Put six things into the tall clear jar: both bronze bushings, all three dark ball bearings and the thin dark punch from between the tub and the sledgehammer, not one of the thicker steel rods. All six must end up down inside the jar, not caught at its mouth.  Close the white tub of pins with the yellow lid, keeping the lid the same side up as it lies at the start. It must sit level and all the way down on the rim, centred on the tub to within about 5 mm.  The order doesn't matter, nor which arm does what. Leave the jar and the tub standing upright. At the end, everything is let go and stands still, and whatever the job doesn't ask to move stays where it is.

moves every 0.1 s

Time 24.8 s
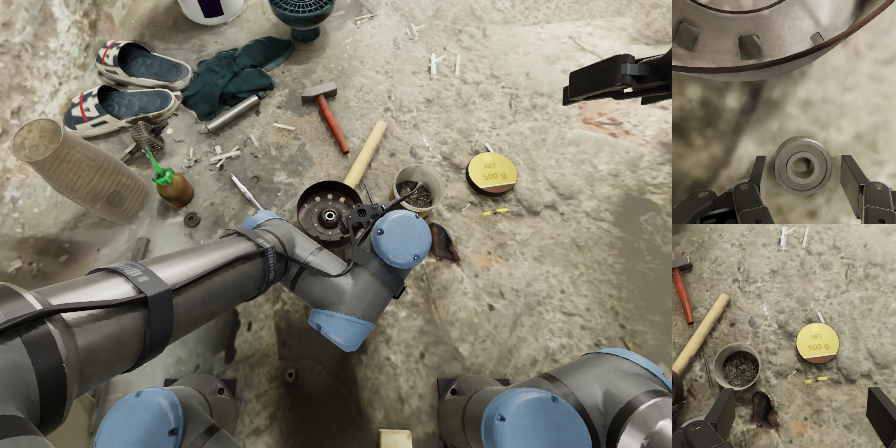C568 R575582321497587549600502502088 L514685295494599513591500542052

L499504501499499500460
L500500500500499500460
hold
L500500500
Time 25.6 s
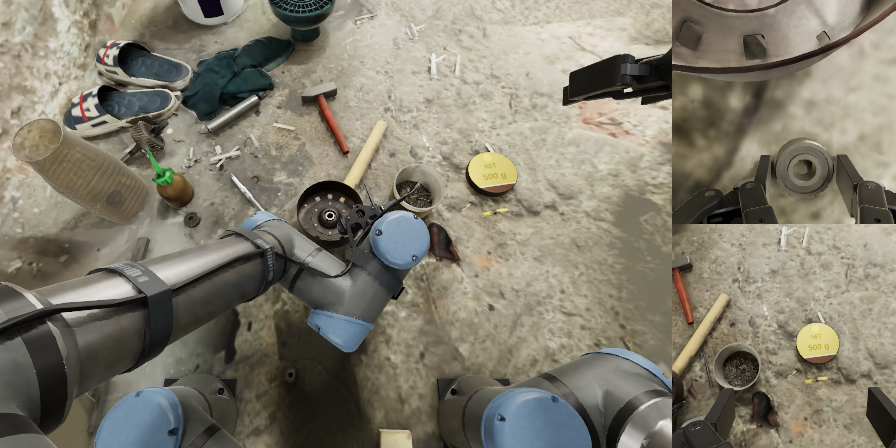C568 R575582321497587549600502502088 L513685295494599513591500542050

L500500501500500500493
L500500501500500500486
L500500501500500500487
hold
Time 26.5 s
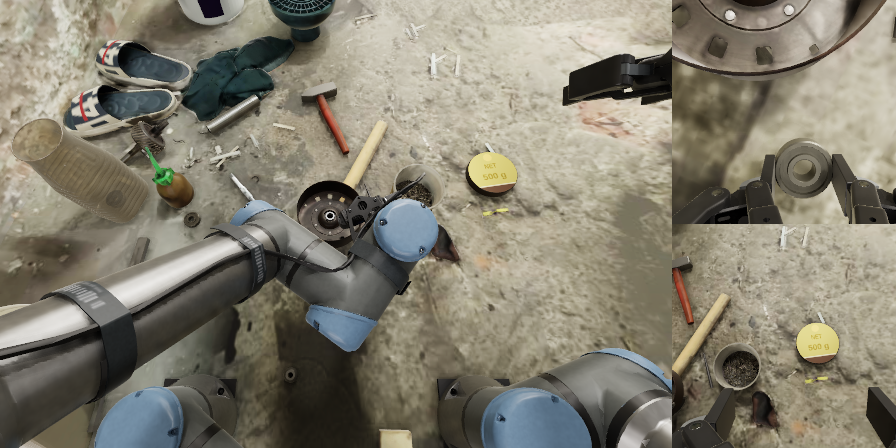C568 R575582321497587549600502502088 L513672294494599513591500542040

L481428506500502500500
L468433511
L451443516498505499500
L444451518497507499500
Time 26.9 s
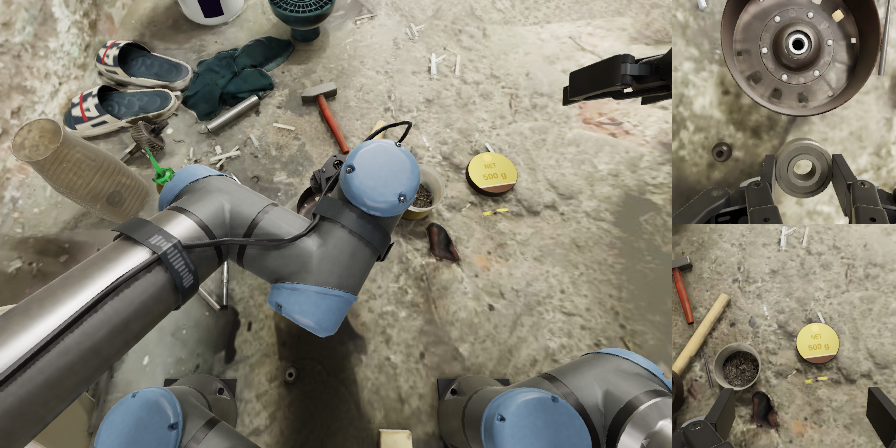C568 R575582321497587549600502502088 L501649298495599511593501538040

L436461520497509499500
L434465521498508499500
L431471521498507499500
L430473522498507500500
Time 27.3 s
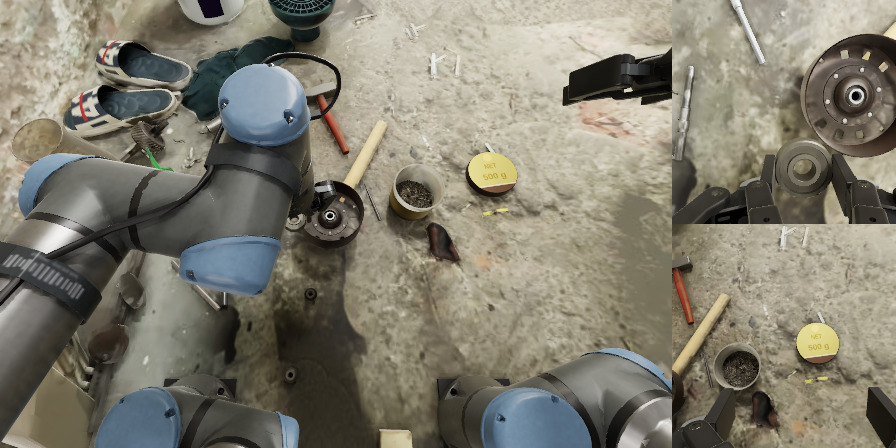C568 R575582321497587549600502502088 L476637306497600508596501528040

L430475522498507500500
L430474522498507500500
L430474522498506499500
L429474522498506499500
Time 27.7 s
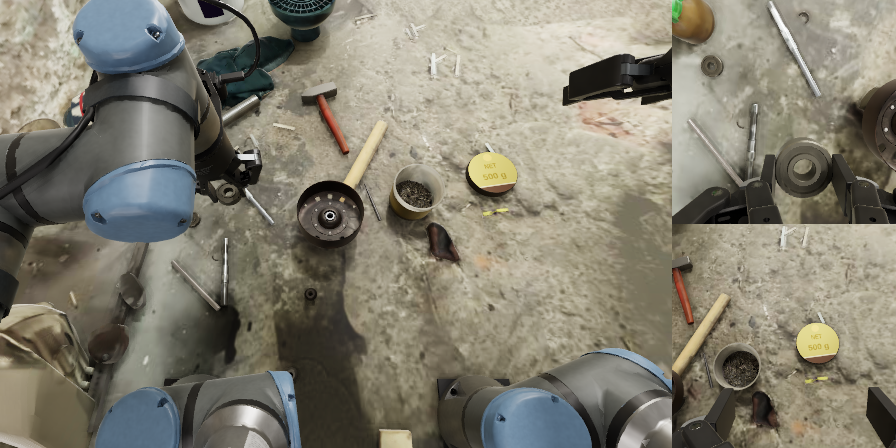C568 R575582321497587549600502502088 L450628314498600506598501520040

L429477522498506499500
L429480522498507500500
L428483523498507500500
L427485523498507500500
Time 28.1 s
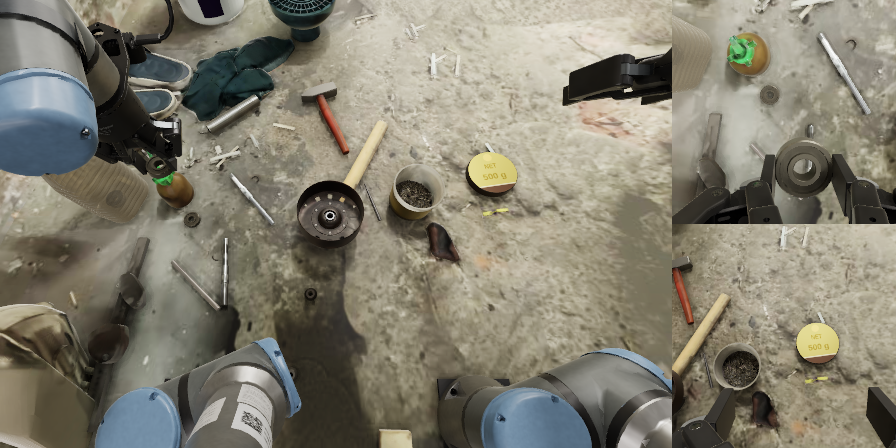C568 R575582321497587549600502502088 L424620322499600504599501512040

L426489523498506499500
L427491523498505499500
L426495523498505499500
L426497523498505500500
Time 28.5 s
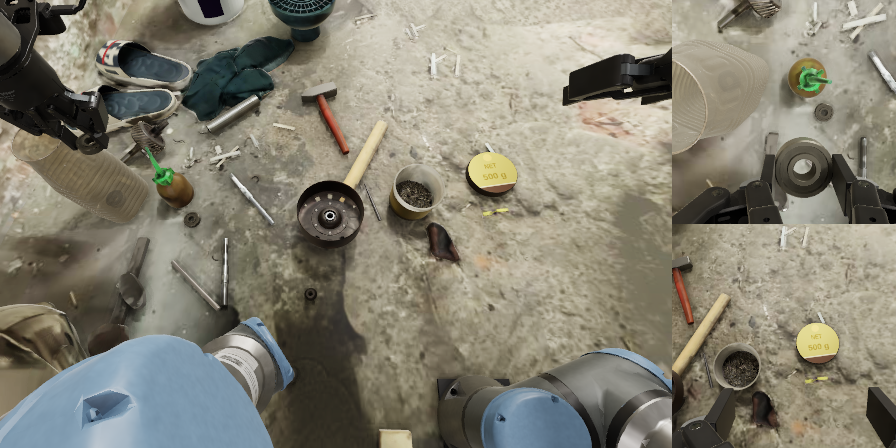C568 R575582321497587549600502502088 L397617330500600501600500505040

L428502522498504500500
L431503522499504500500
L446504517499503500500
L460503513
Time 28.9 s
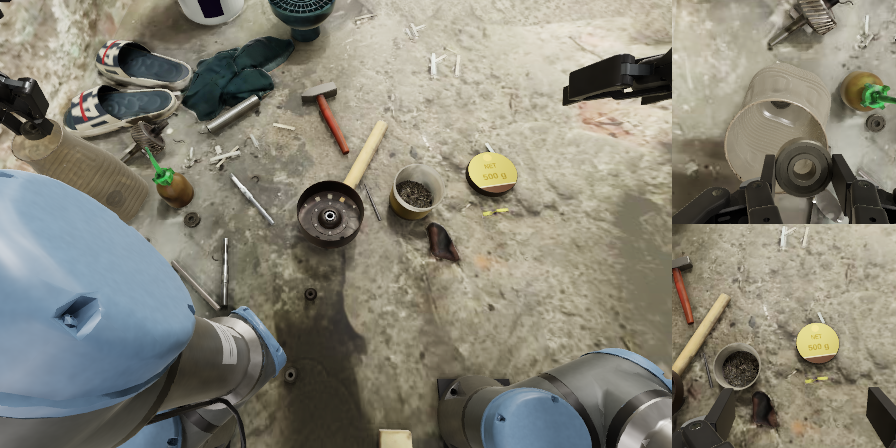C568 R575582321497587549600502502088 L375618337500600500600500500040

L481502506
L492501503
hold
hold
L500507500
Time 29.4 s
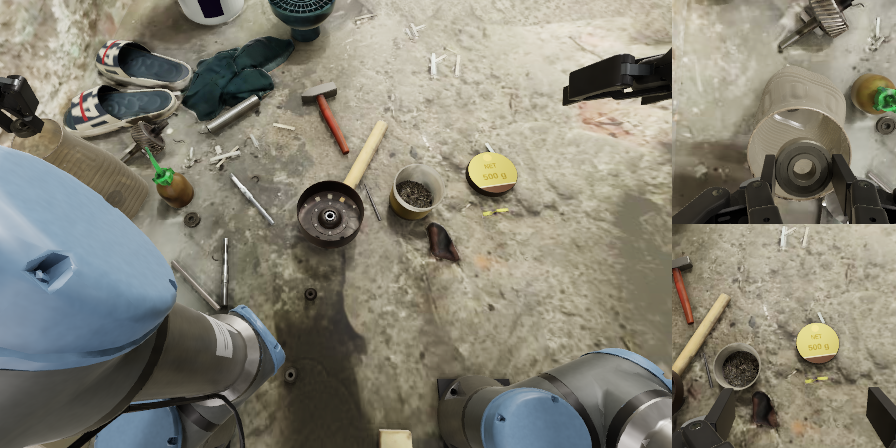C568 R575582321497587549600502502088 L371618339500600500600500500040

L500514500
L500513499500501499511
L500506499500501499511
L500501500500500499511
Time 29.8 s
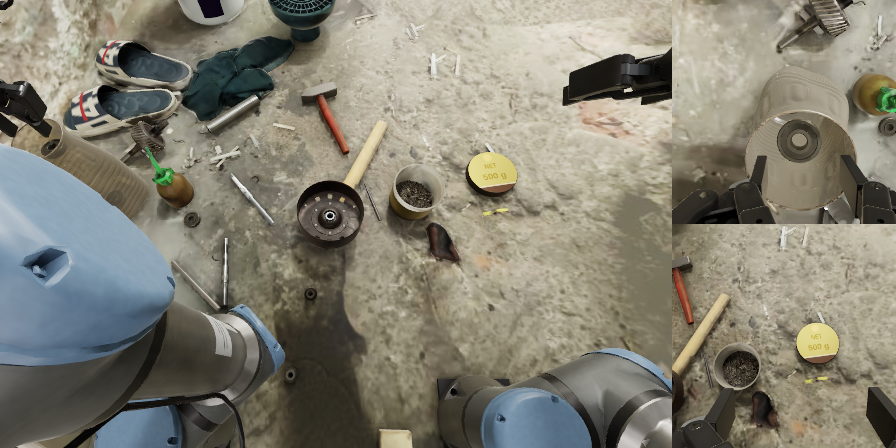C568 R575582321497587549600502502088 L370621338500600500600500499051

hold
hold
hold
hold
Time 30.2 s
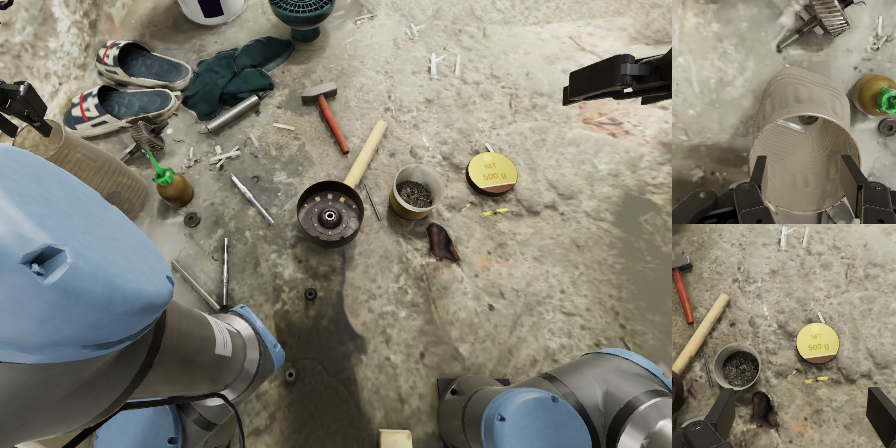C568 R575582321497587549600502502088 L370622338500600500600500500051

L507495496500501500500
L513489493
L532490483500503501500
L546496477500504501500
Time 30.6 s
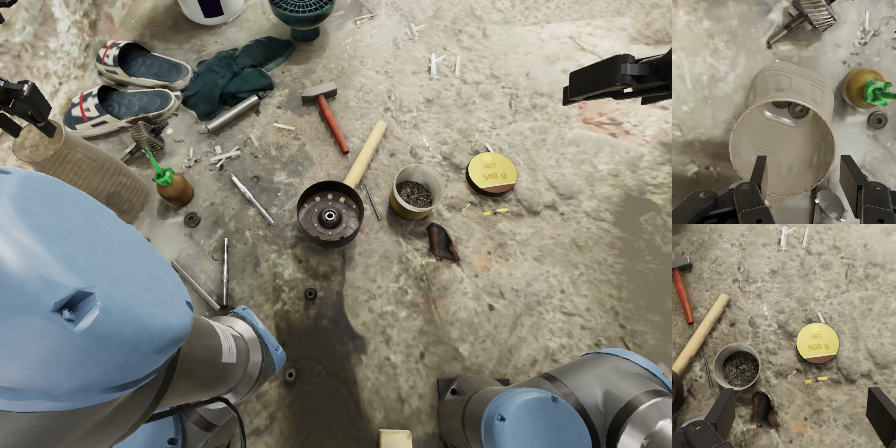C568 R575582321497587549600502502088 L377619335500600500600500497051

L560503470500505500500
L563505469500505500500
L566511467500505500489
L566514467500506500489
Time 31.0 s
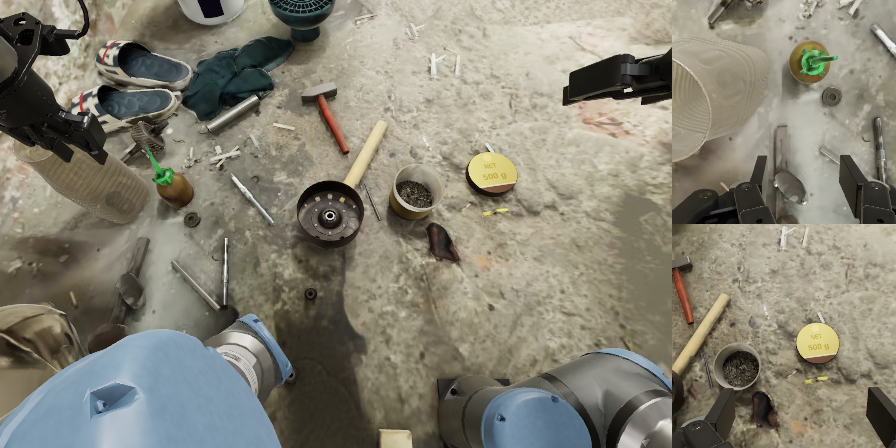C568 R575582321497587549600502502088 L400622324500600500600500491046

L564519468500506500490
L563522468500507500500
L561528469500507500500
L560530469500508500500
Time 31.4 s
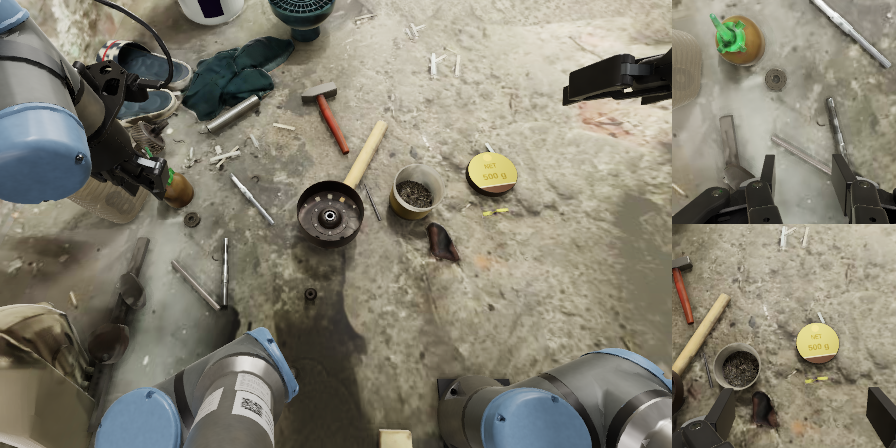C568 R575582321497587549600502502088 L423630312500600499598500482040

L559534471500507500500
L559535471501507500500
L558537471500507500500
L558537471500507500500
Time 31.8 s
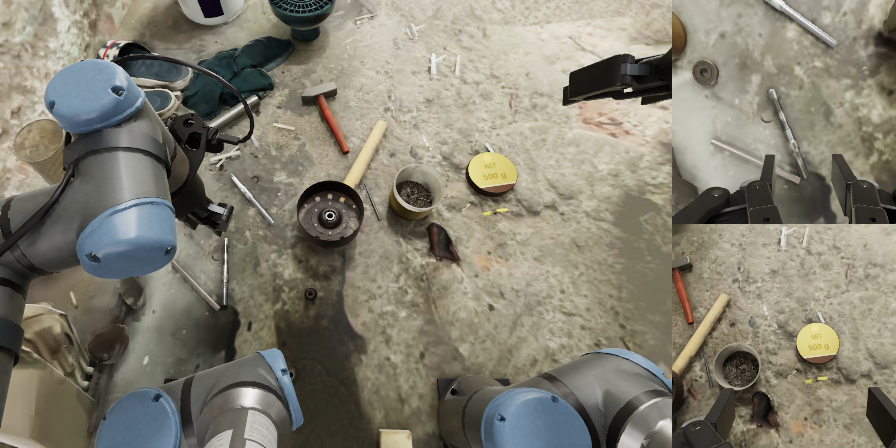C568 R575582321497587549600502502088 L445643302500600500596500473040

L557538471500507500500
L557537471501507500500
L556538471500508500500
L556539471500509500500
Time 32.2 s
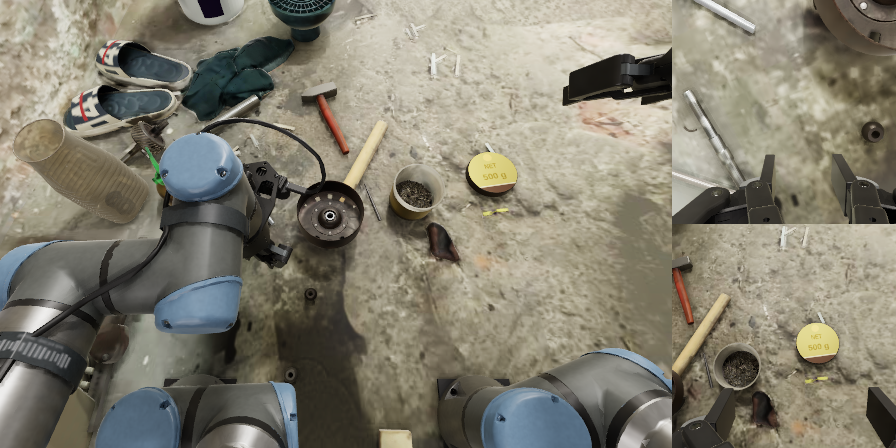C568 R575582321497587549600502502088 L466657292500600500593500464040

L553542473500508501500
L550543474500507500500
L536538481499503500500
L523533486
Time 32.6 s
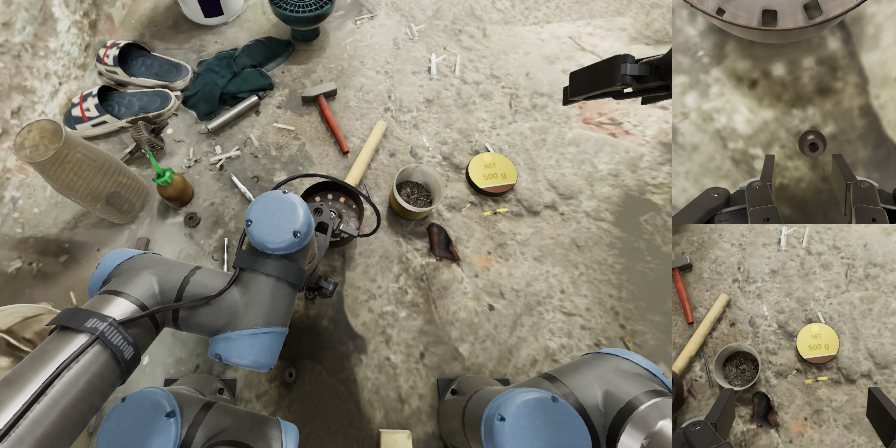C568 R575582321497587549600502502088 L482671284500600500590500457040

L509518494
L504509497
hold
hold
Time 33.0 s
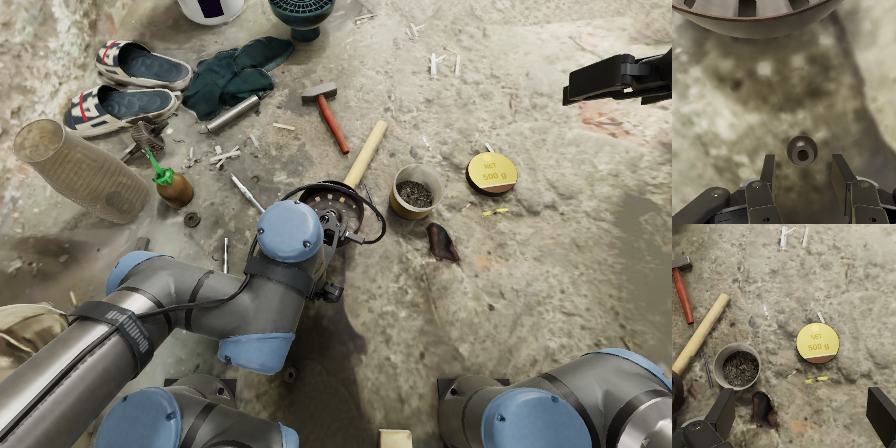C568 R575582321497587549600502502088 L483675283500600499590500457040

hold
hold
L501509499
L501518499
L500522498
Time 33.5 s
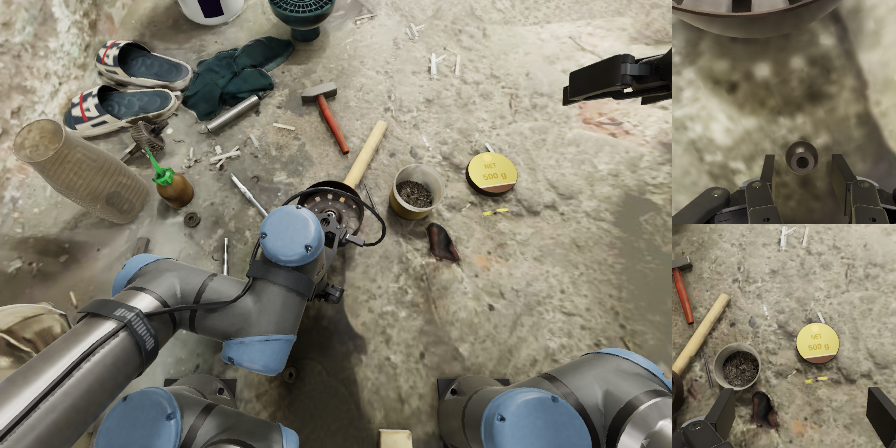C568 R575582321497587549600502502088 L484677283500600500590500457040

L500519499
L500511499500500501460
L500505499500500501460
L499500499500500500462
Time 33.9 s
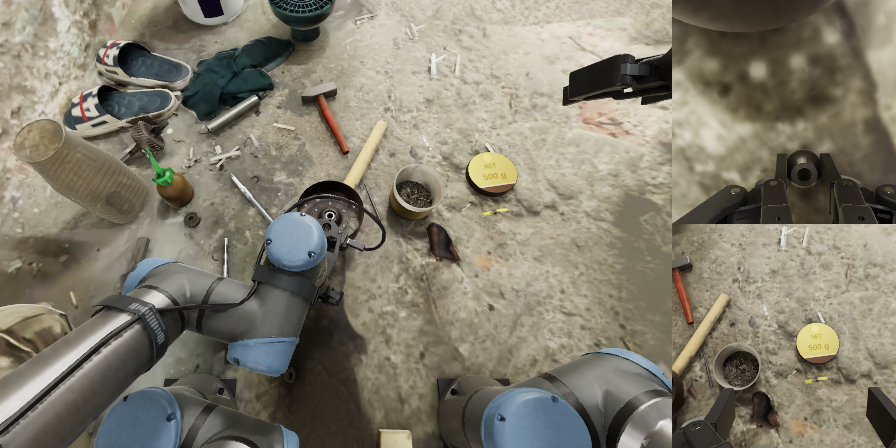C568 R575582321497587549600502502088 L484682283500600500590500457024

L499500500500500500476
L499500500500500500476
L500501499500500500476
hold
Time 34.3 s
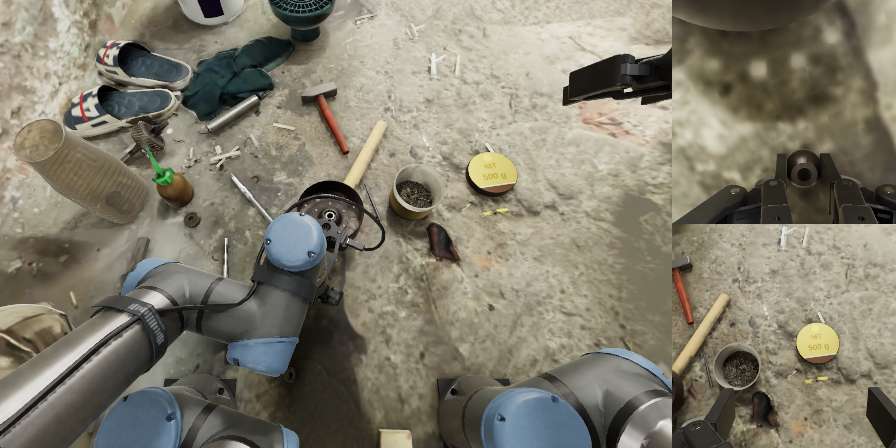C568 R575582321497587549600502502088 L484682283500600500590500457024

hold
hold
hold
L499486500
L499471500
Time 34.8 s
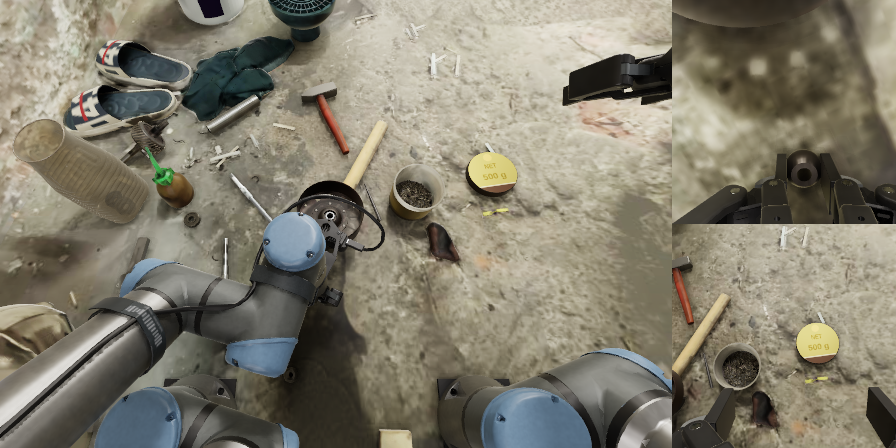C568 R575582321497587549600502502088 L484680282500600499590500457024

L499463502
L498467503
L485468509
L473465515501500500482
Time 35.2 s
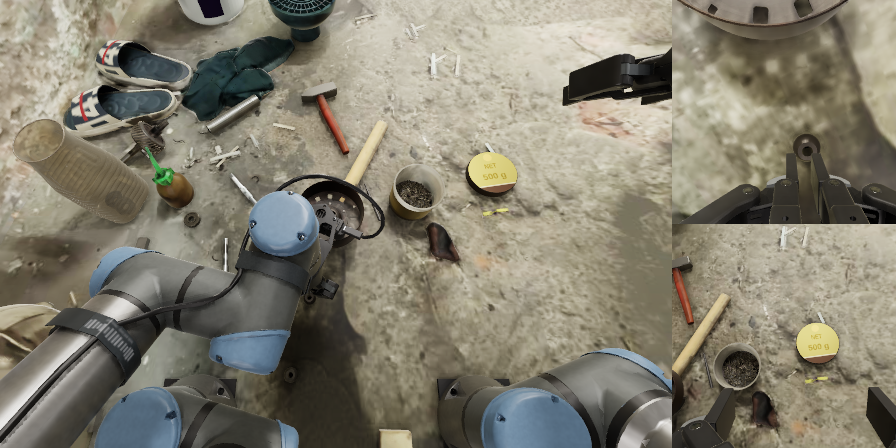C568 R575582321497587549600502502088 L481667284500600499590500457008

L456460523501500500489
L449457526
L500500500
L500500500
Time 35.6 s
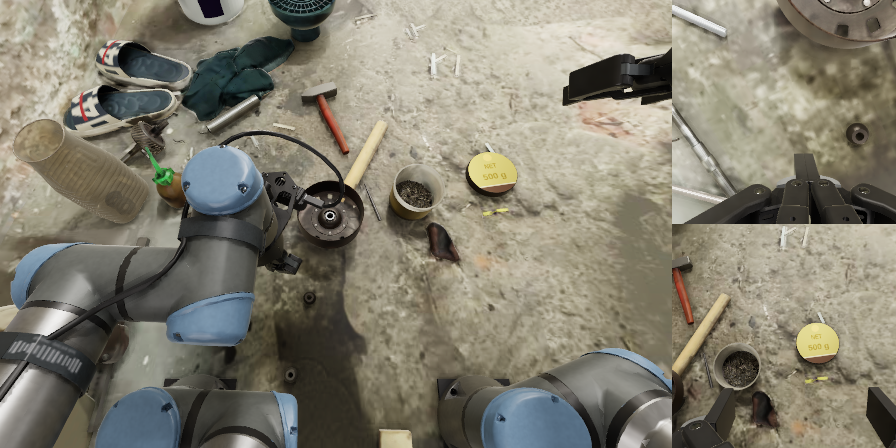C568 R575582321497587549600502502088 L471659289500600500590500457001

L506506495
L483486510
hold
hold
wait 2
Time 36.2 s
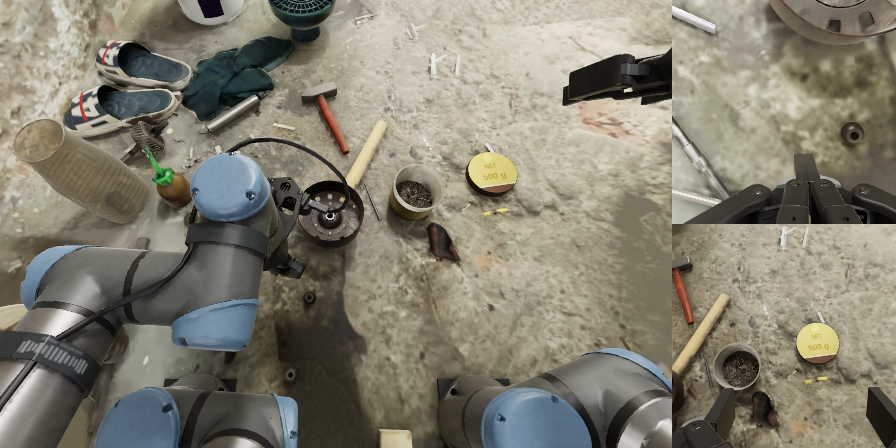C568 R575582321497587549600502502088 L470658289500600500590500457001

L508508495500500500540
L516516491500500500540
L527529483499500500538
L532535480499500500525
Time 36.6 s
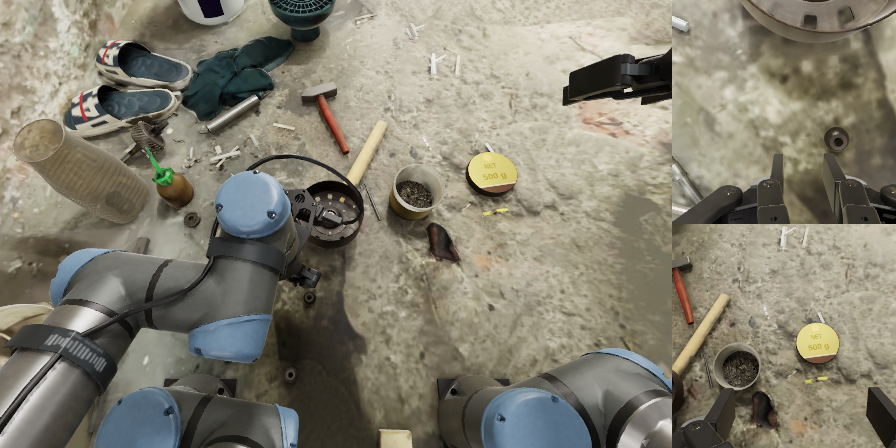C568 R575582321497587549600502502088 L476665286500600500590500457035

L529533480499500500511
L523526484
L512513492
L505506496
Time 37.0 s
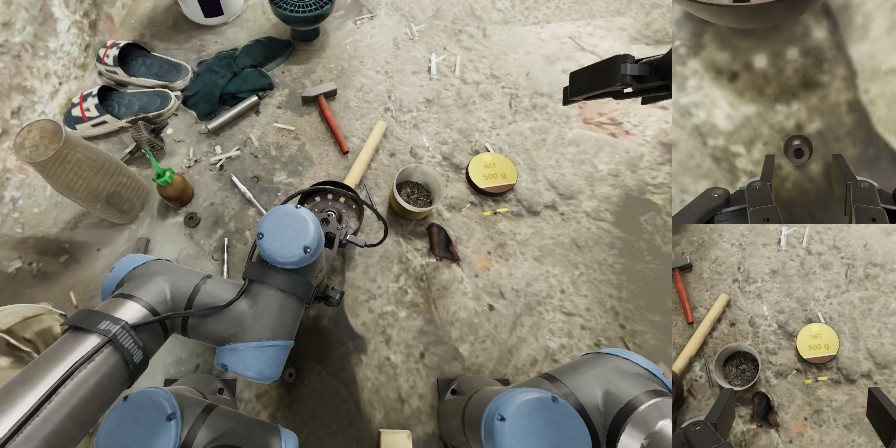C568 R575582321497587549600502502088 L484673281500600500590500457040

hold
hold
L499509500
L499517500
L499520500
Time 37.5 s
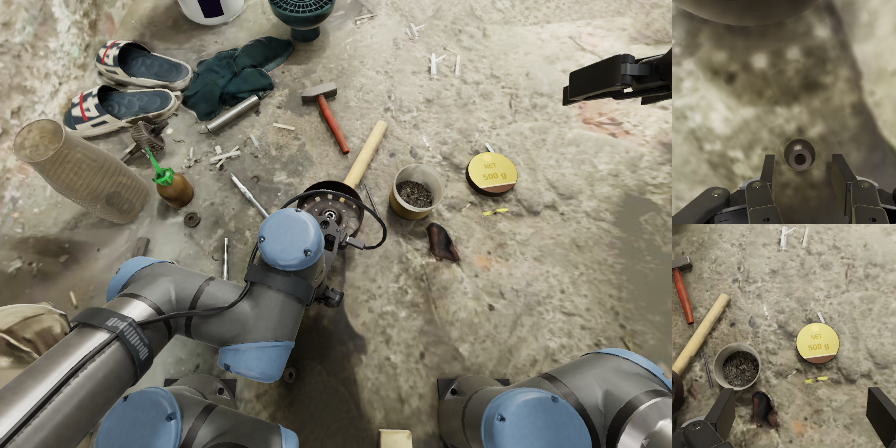C568 R575582321497587549600502502088 L484676281500600500590500457040

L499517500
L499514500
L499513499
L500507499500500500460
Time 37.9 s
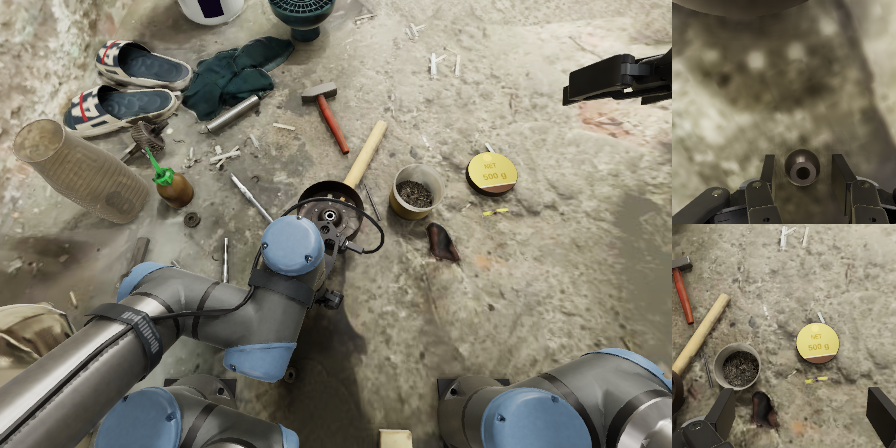C568 R575582321497587549600502502088 L483681281500600500590500457040

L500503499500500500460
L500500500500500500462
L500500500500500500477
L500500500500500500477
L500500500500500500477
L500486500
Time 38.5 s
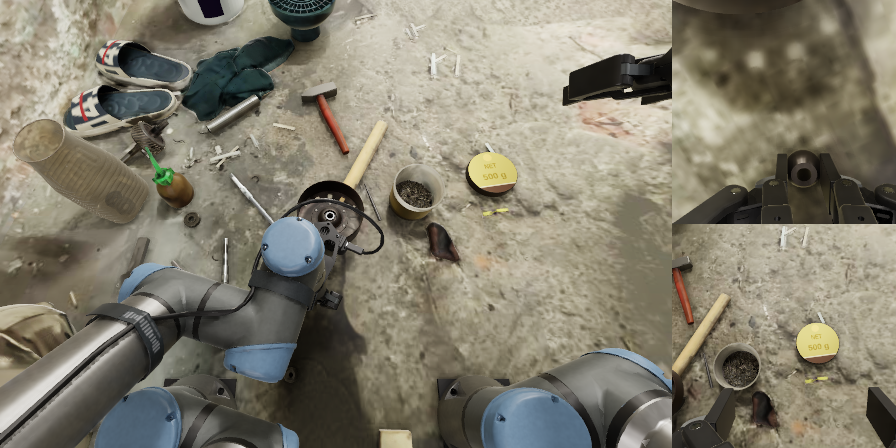C568 R575582321497587549600502502088 L483681281500600499590500457024

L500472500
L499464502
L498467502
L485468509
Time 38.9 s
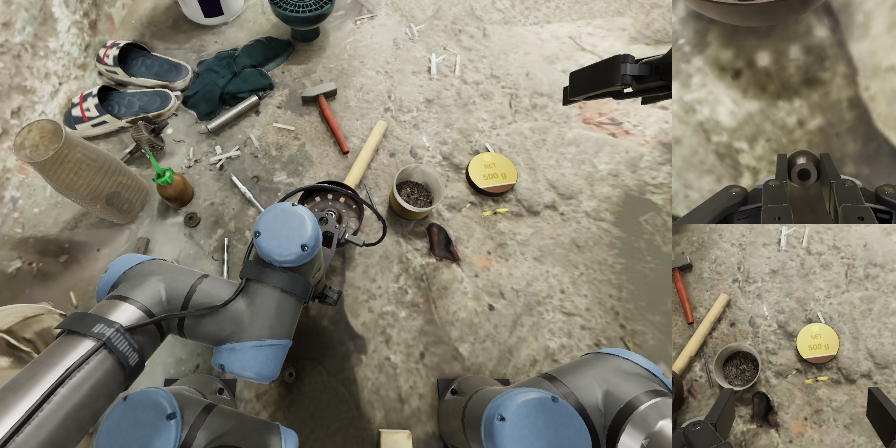C568 R575582321497587549600502502088 L483671281500600499590500457024

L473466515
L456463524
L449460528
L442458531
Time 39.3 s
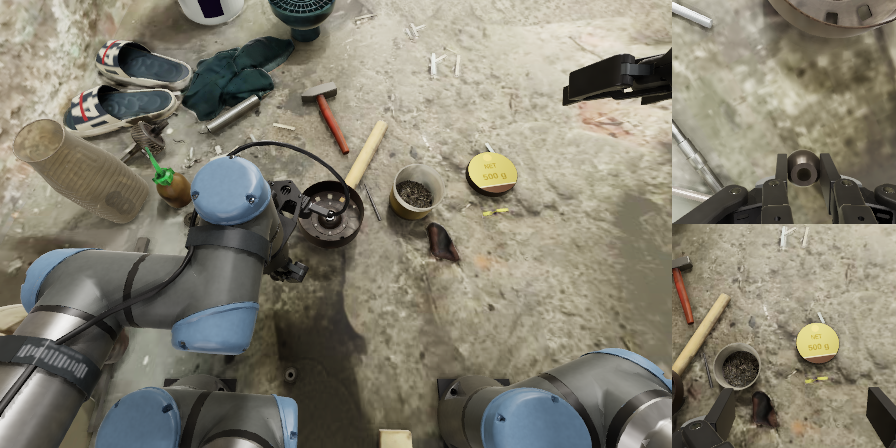C568 R575582321497587549600502502088 L467657289500600499590500457024

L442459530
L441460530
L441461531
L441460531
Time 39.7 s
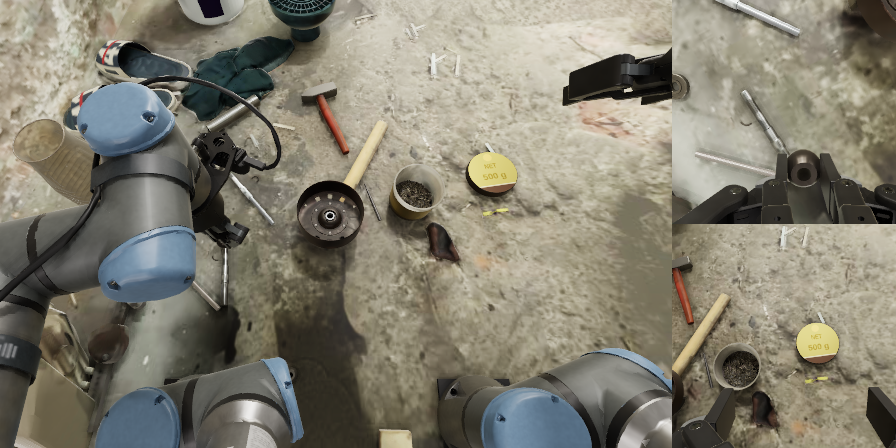C568 R575582321497587549600502502088 L446642300500600500590500457024

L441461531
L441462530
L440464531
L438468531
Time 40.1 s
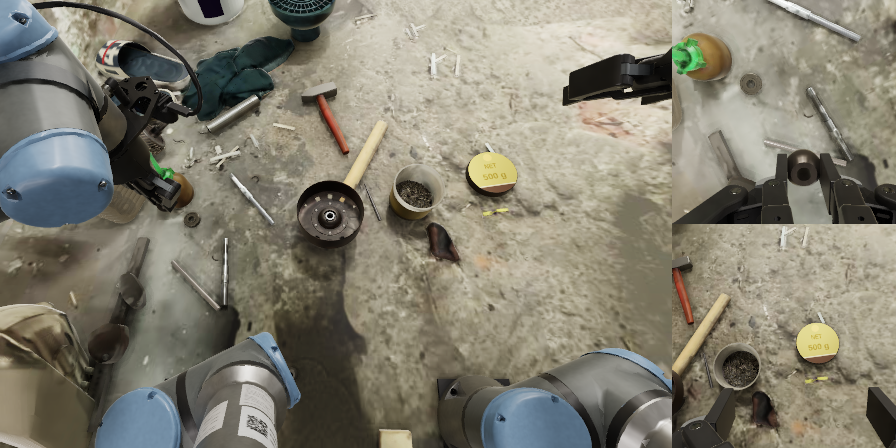C568 R575582321497587549600502502088 L427630310500600500590500457024

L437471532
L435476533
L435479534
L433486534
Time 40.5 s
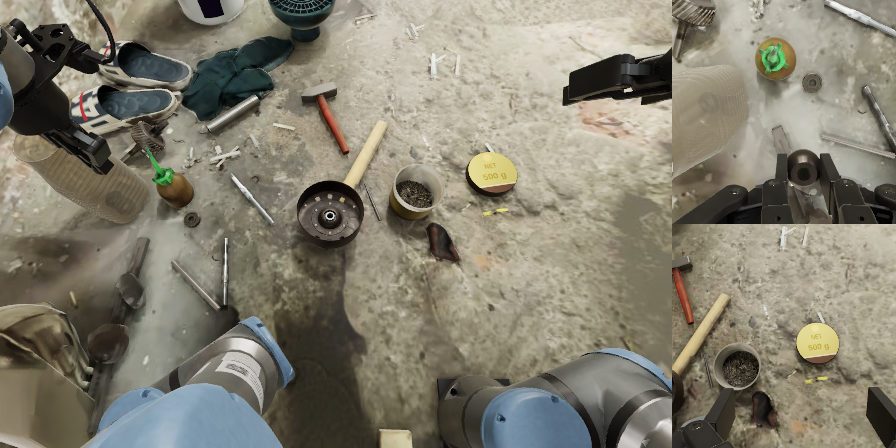C568 R575582321497587549600502502088 L401620323500600500590500457024

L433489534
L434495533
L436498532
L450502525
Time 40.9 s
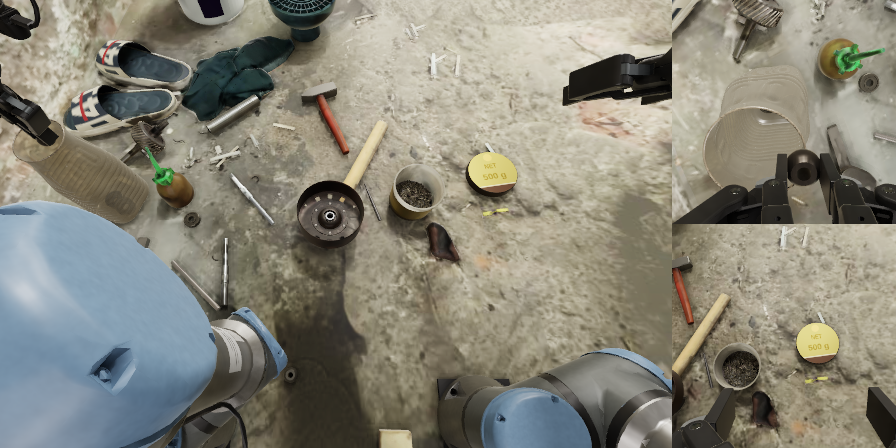C568 R575582321497587549600502502088 L377618335500600500590500457024

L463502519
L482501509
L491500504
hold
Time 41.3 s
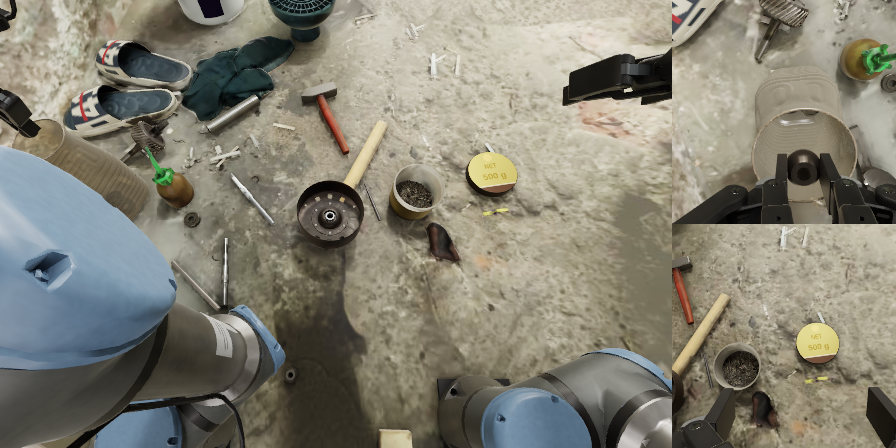C568 R575582321497587549600502502088 L371619338500600500590500457024

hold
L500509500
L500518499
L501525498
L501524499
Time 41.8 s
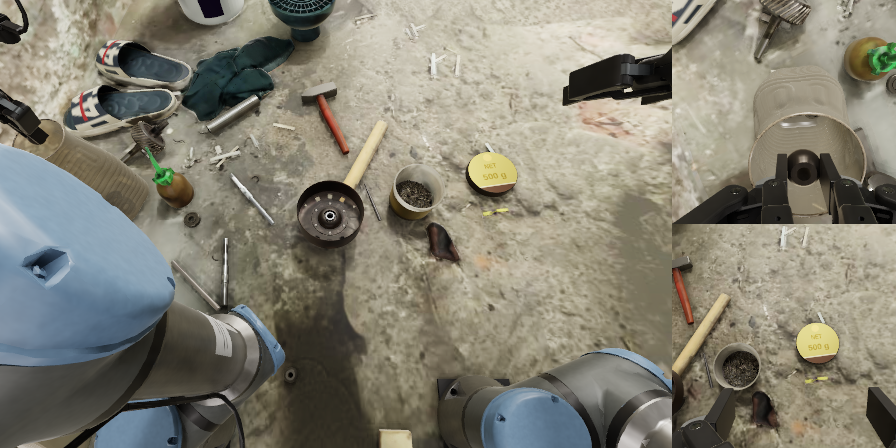C568 R575582321497587549600502502088 L371623338500600500590500457024

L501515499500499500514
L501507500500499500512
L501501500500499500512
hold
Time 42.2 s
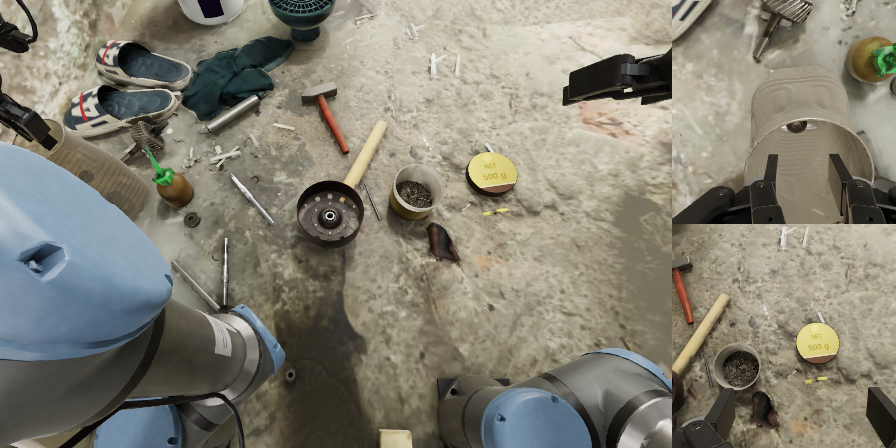C568 R575582321497587549600502502088 L371627338500600500591500458036

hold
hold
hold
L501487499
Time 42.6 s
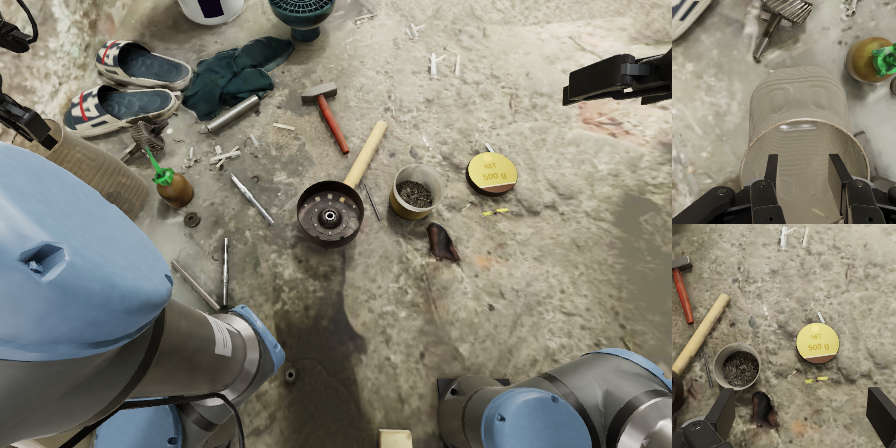C568 R575582321497587549600502502088 L371627338500600500591500458036

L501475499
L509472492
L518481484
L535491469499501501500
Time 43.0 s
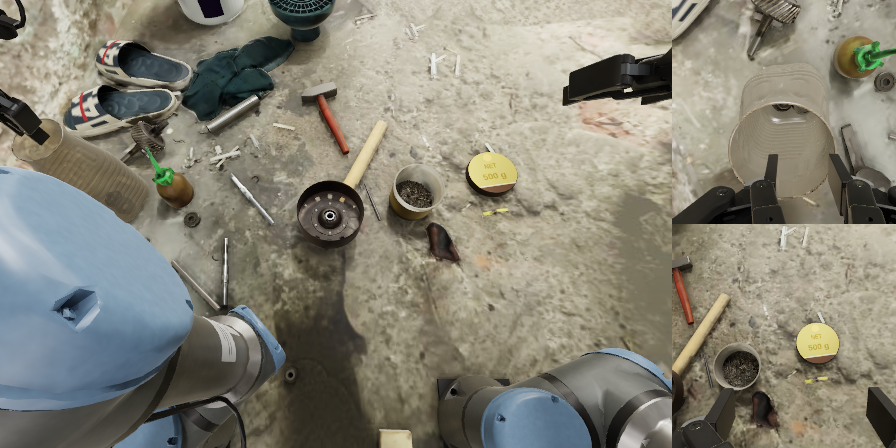C568 R575582321497587549600502502088 L375619334500600500591500458036

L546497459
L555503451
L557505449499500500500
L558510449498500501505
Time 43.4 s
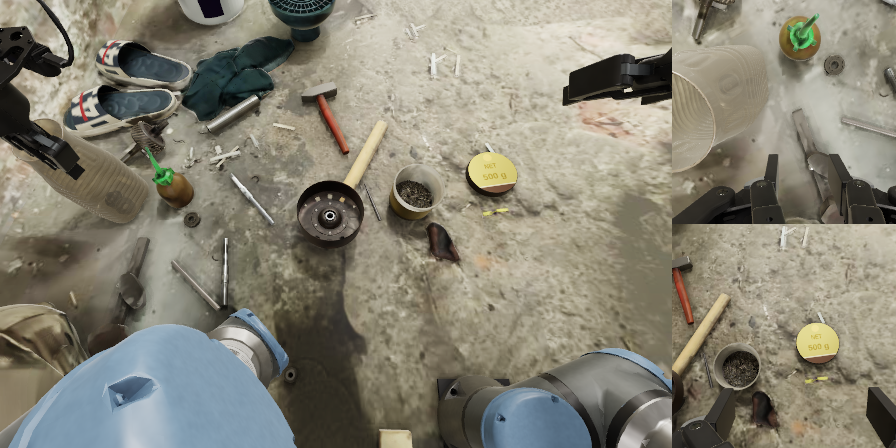C568 R575582321497587549600502502088 L395620317499600498590500457036

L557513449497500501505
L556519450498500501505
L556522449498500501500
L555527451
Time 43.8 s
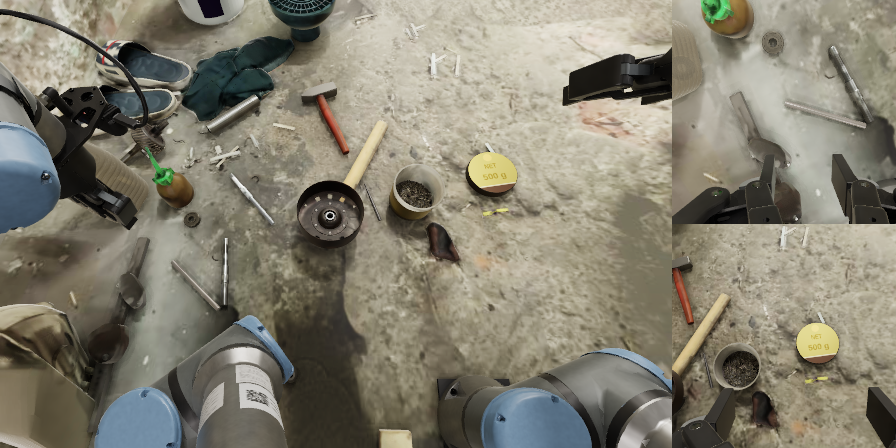C568 R575582321497587549600502502088 L413626301498600496590500457041

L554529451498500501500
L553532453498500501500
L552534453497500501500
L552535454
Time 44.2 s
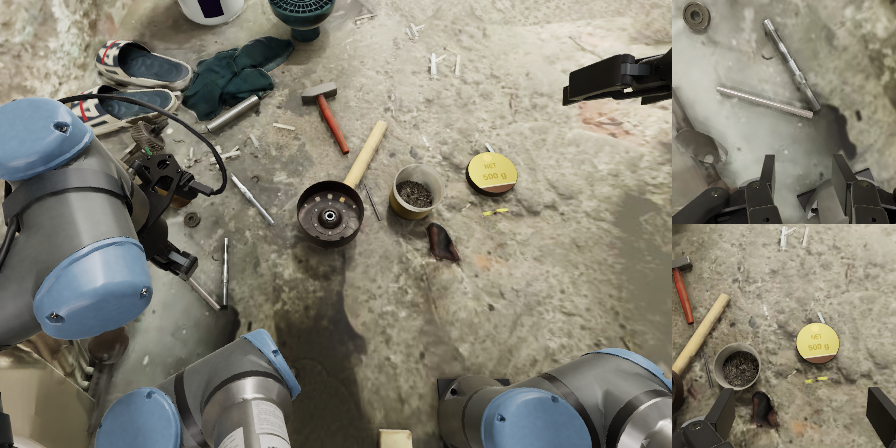C568 R575582321497587549600502502088 L435639282497600493590500457041

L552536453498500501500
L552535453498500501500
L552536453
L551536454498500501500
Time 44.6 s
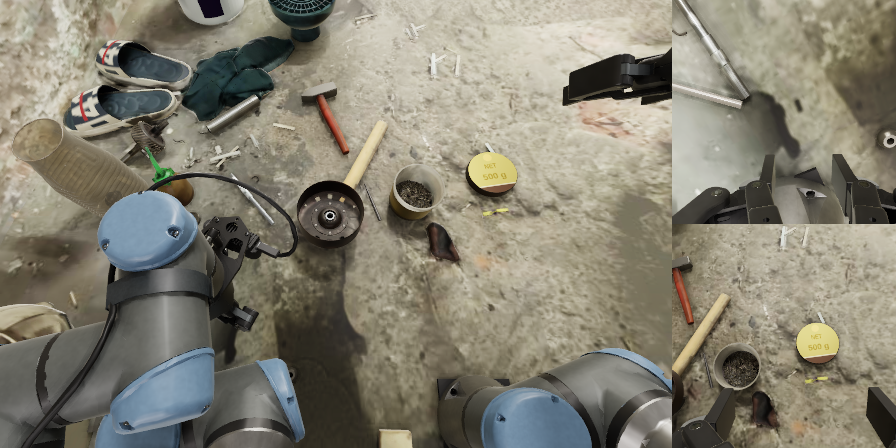C568 R575582321497587549600502502088 L454652265496599490590500457041

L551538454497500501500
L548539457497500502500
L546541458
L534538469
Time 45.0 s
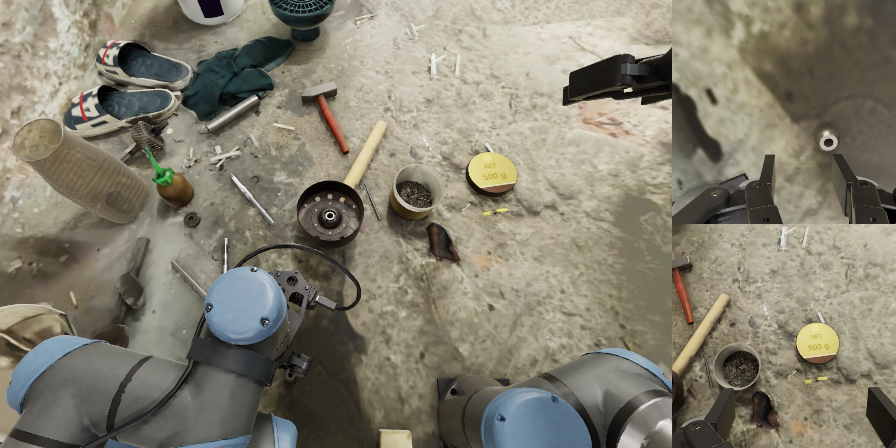C568 R575582321497587549600502502088 L472666250494599488590500457041

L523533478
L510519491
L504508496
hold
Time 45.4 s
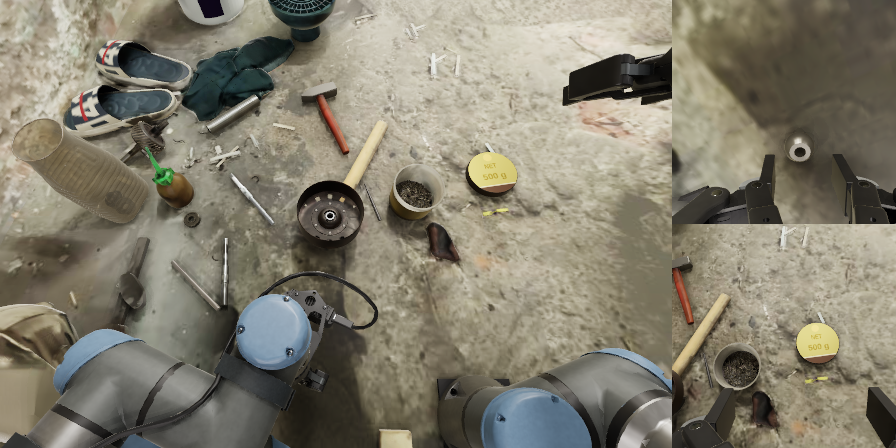C568 R575582321497587549600502502088 L476673246494599488590500457041

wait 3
L500508499
L500517499
L500521498
L499518498
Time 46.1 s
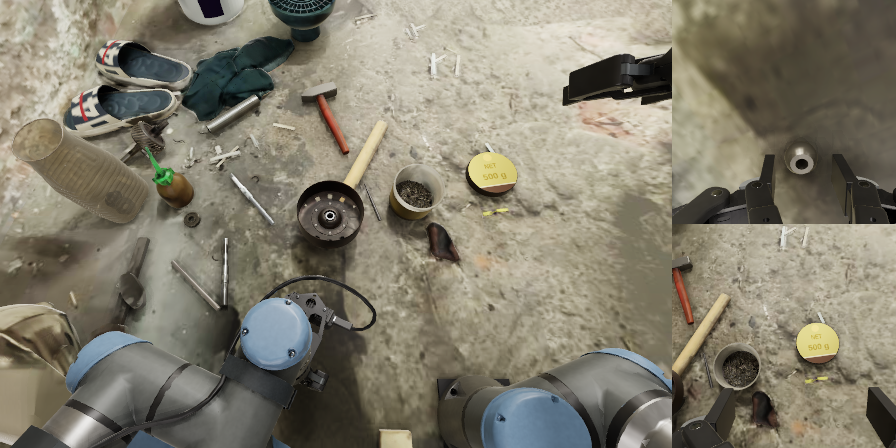C568 R575582321497587549600502502088 L476678246494599488590500457041

L499514498
L499512499
L500507500499500500460
L500503500499500500460
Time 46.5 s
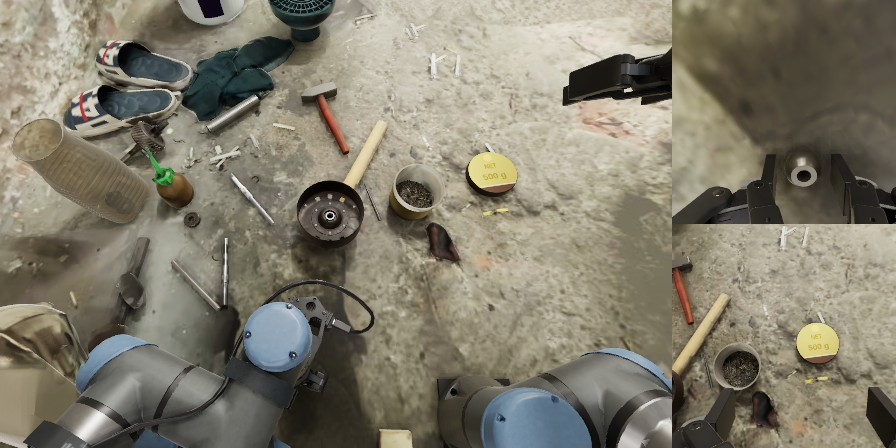C568 R575582321497587549600502502088 L475682245494599488590500457039

L500500500500500500461
L500499500500500500476
L500499500500500500476
L500500500500500500476
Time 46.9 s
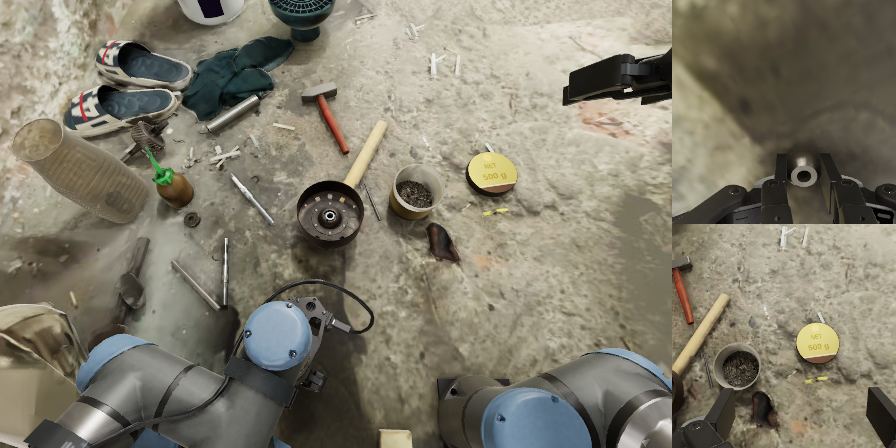C568 R575582321497587549600502502088 L475682245494599487590500457024

hold
hold
hold
hold
L501486501
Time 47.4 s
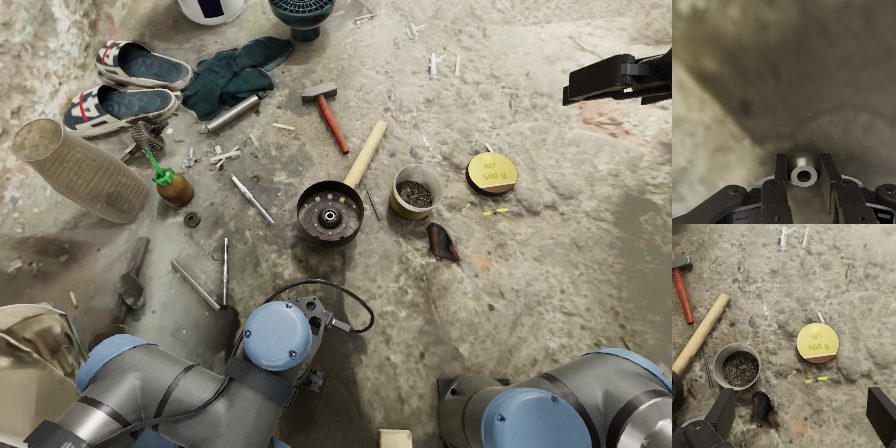C568 R575582321497587549600502502088 L475682245494599487590500457024

L502472503
L501458504
L500456503
L488455512
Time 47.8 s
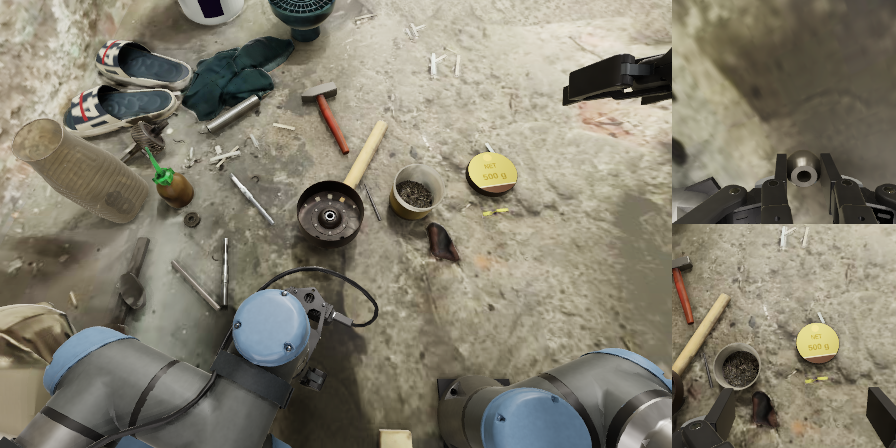C568 R575582321497587549600502502088 L475668246494599487590500457024

L477455522
L462457534501511499490
L457459539501522498490
L451463543502527497490
